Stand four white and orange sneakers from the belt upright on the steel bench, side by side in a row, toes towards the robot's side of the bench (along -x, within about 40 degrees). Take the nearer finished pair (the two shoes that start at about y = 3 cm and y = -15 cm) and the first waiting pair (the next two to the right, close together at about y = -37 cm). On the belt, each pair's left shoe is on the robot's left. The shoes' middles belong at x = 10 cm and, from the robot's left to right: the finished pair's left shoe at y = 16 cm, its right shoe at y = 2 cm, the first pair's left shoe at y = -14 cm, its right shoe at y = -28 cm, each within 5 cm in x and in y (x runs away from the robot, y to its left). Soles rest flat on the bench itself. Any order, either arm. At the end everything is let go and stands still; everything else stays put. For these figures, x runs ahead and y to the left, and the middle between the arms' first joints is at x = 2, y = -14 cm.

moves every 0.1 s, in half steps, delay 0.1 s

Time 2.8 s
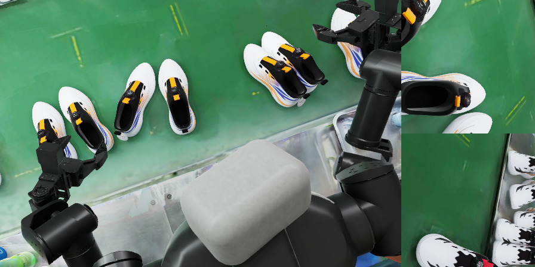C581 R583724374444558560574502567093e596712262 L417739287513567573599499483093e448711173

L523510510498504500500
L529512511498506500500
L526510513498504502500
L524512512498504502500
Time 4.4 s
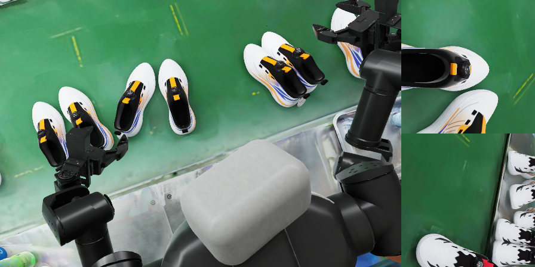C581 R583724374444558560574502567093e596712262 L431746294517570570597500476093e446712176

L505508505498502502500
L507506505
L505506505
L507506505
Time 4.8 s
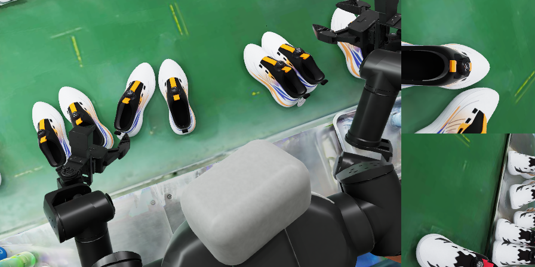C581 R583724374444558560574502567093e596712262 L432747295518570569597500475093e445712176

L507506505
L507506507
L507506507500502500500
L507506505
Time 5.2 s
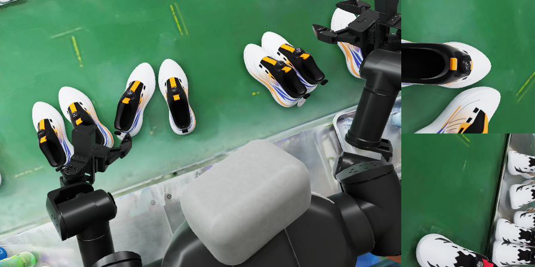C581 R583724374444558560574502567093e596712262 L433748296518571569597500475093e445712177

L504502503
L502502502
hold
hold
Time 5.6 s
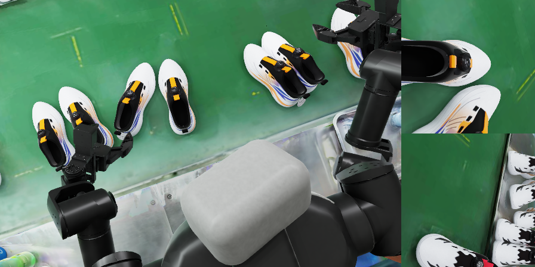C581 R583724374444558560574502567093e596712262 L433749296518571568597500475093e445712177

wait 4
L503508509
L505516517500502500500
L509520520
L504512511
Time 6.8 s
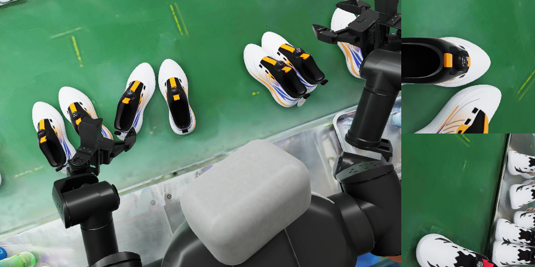C581 R583724374444558560574502567093e596712262 L435754301519570568596500473093e446714181

L507520519
L507516516
L505516515
L505518519e491502515
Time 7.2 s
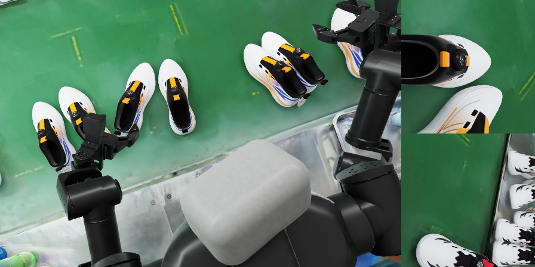C581 R583724374444558560574502567093e596712262 L436758304519571568596500473093e446714184

L507520519e491502517
L507522517
L507522519
L506514513
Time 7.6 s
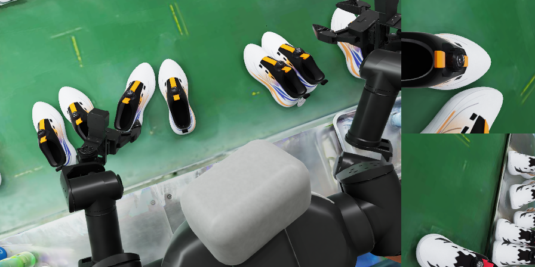C581 R583724374444558560574502567093e596712262 L437762308519571568596500473093e445715186

L504512513
L505516517
L507520519
L505516515
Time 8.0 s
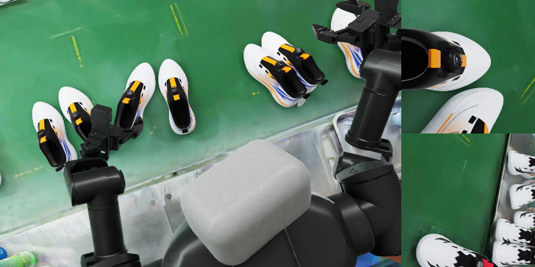C581 R583724374444558560574502567093e596712262 L438765312519571568596500473093e446716189

L505516515e490500512
L507518517e489498514
L504514511
L503510509498502500460
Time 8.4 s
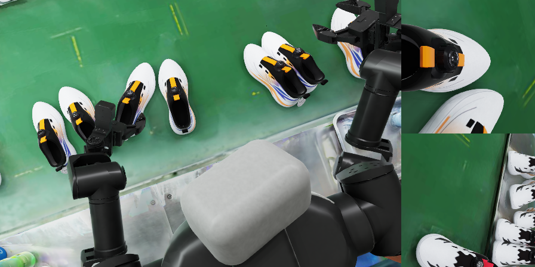C581 R583724374444558560574502567093e596712262 L439769315519570568596500473093e445716192

L503510509500502500460
L503506507500502500460
L502504498498500500460
L505492497498500498460
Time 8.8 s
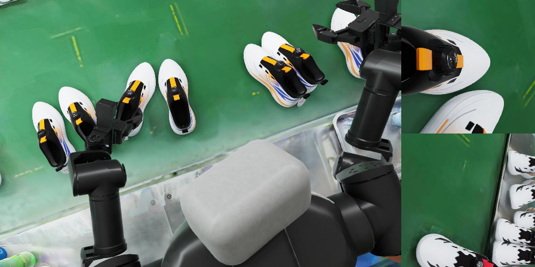C581 R583724374444558560574502567093e596712262 L439770317519570568596501472062e445716193

L505480497498500498460
L504482499500502500460
L499474504
L500470502
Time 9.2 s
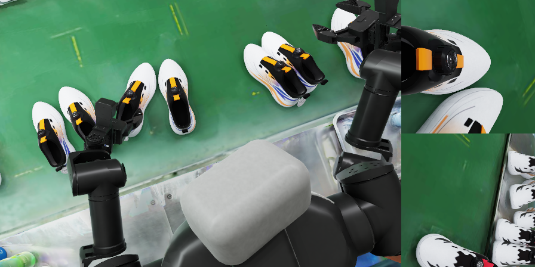C581 R583724374444558560574502567093e596712262 L439768316520571567596500472062e444716194

L501464504
L499462504
L499462504
L497462504
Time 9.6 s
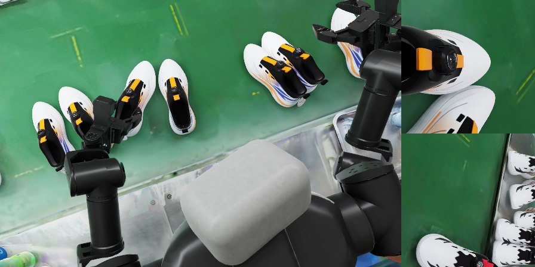C581 R583724374444558560574502567093e596712262 L440763316520571567596500472062e443715194

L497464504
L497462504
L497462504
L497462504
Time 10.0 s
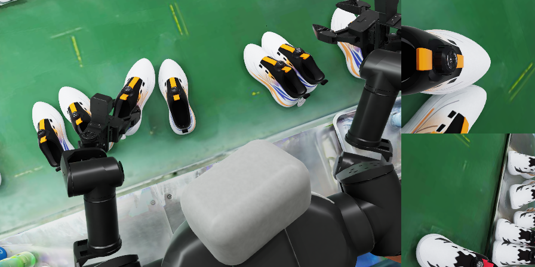C581 R583724374444558560574502567093e596712262 L440756316520571567596500472062e441715196

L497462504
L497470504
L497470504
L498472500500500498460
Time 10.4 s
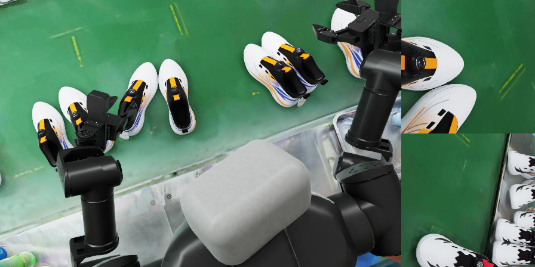C581 R583724374444558560574502567093e596712262 L439750316520571568596500472041e440714197

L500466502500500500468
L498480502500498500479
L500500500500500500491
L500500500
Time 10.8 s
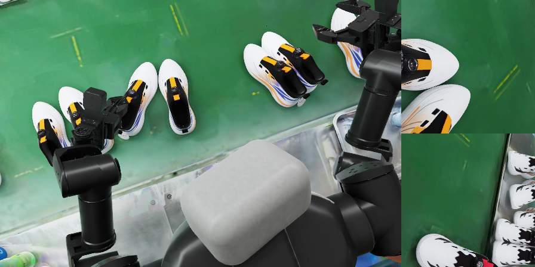C581 R583724374444558560574502567093e596712262 L439746317520571568596500472000e438714199

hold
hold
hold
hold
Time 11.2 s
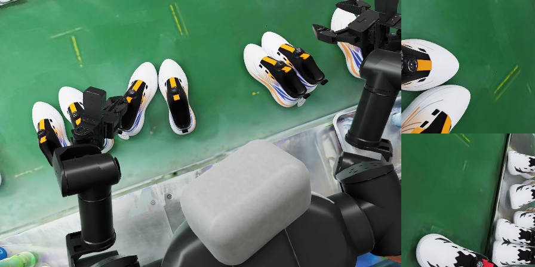C581 R583724374444558560574502567093e596712262 L439746317520571567596500472000e438714199

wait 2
L498492489502500500540
L495486481502500500540
L493492483500500500540
L493490483500500500540
L492488476500498500540
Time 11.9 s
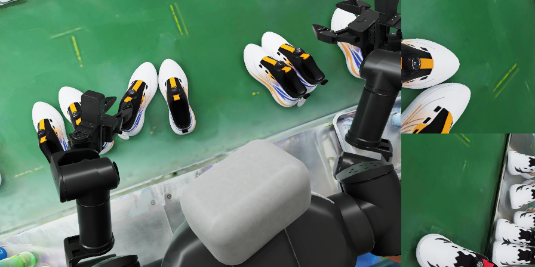C581 R583724374444558560574502567093e596712262 L439744315520571568596500472038e437714198

L490486476500498500540
L492486476500500500530
L490484474500500500517
L493490481500500500507
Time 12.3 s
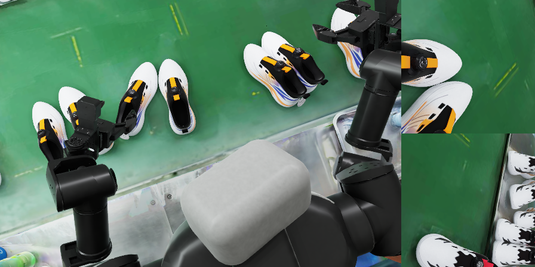C581 R583724374444558560574502567093e596712262 L438740310520570568596500472088e436713194

L495498493
L496502497
hold
L496502497
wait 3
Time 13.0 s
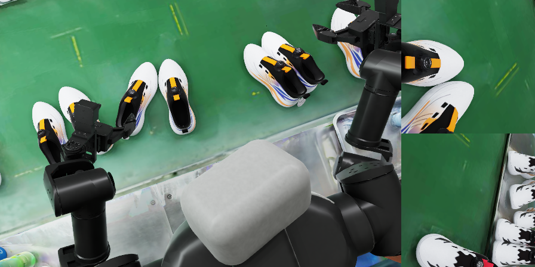C581 R583724374444558560574502567093e596712262 L437739308520570568596500472092e436712192

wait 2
L502512502
L503524505
L504522503
L506524501
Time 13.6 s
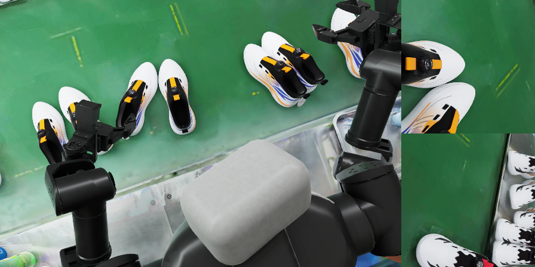C581 R583724374444558560574502567093e596712262 L437742309520570568596500472092e437713192

L505526505
L508532503
L506524501
L506524501500502500500
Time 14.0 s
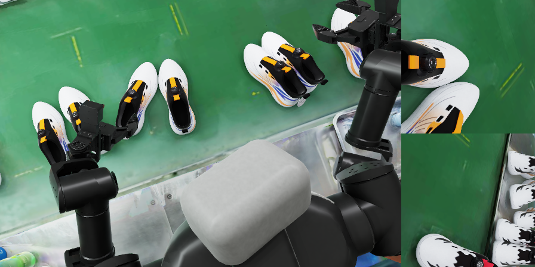C581 R583724374444558560574502567093e596712262 L438746309520570568596500472092e439713191

L505528505
L505532505
L505532505
L504522503
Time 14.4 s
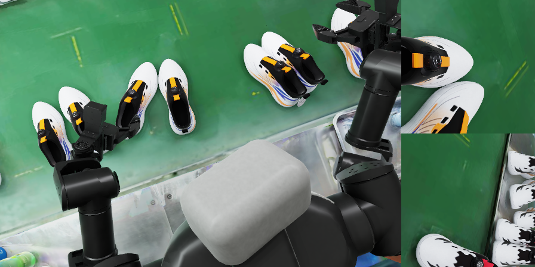C581 R583724374444558560574502567093e596712262 L438751310521570568596501471092e440714190

L506522503
L507526507
L507532505498502500500
L506522503
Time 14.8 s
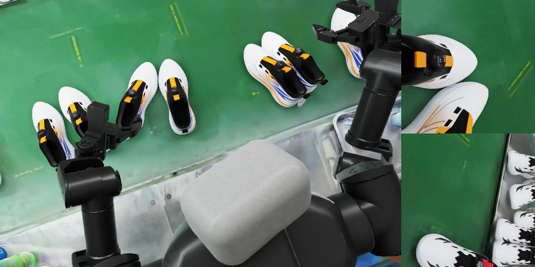C581 R583724374444558560574502567093e596712262 L439756312521570568596500470092e442714190

L505518507
L504520513
L505526515
L506526513
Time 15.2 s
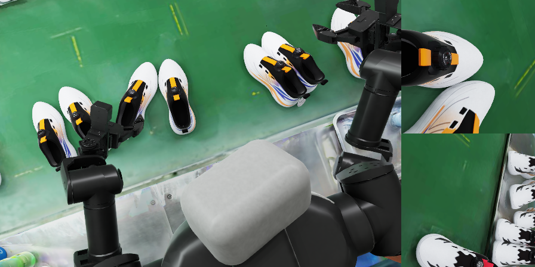C581 R583724374444558560574502567093e596712262 L439761313521571568595500470092e442715190

L507524516
L505526515
L506522513
L504522511
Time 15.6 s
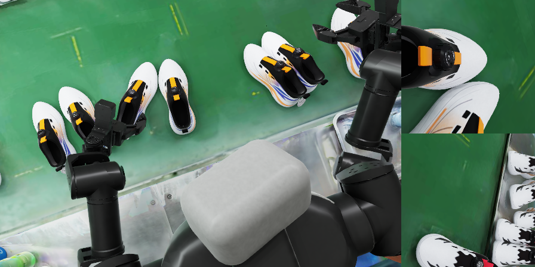C581 R583724374444558560574502567093e596712262 L440766315521571568595500470092e444715192

L506520513
L504516511500500500460
L505512509500500500460
L503504507500500500460
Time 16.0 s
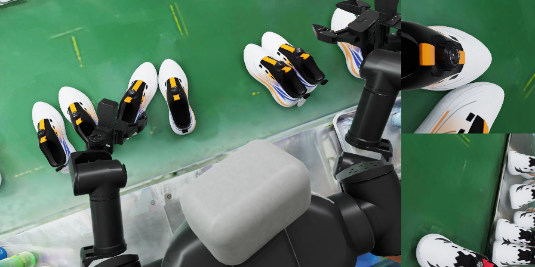C581 R583724374444558560574502567093e596712262 L441770316522571567595500470087e445716193

L507500505500500500460
L508490503500500500460
L508478501500500498460
L508468503502502498460
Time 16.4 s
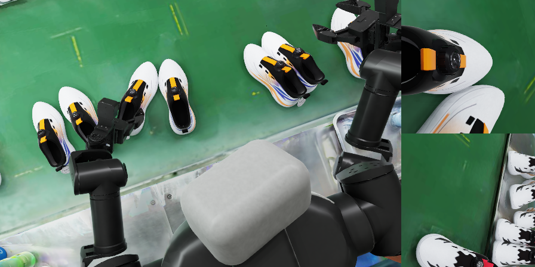C581 R583724374444558560574502567093e596712262 L440770317520571567596501471062e445716194

L503462507e483494503
L499462506e481494507
L497462508
L501462508
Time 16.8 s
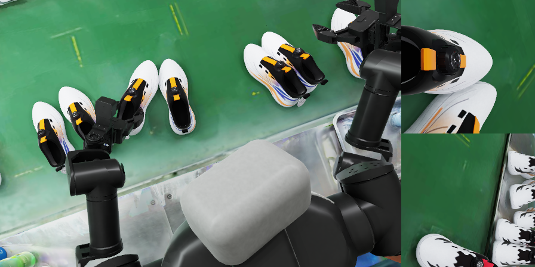C581 R583724374444558560574502567093e596712262 L441765316522571567595499470062e442715194

L501462508
L501460508
L501460508
L501460508
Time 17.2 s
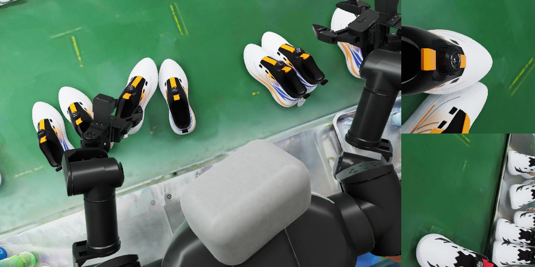C581 R583724374444558560574502567093e596712262 L441758316522571567595499470062e441715195

L499460506
L499460506
L499468508
L499468508
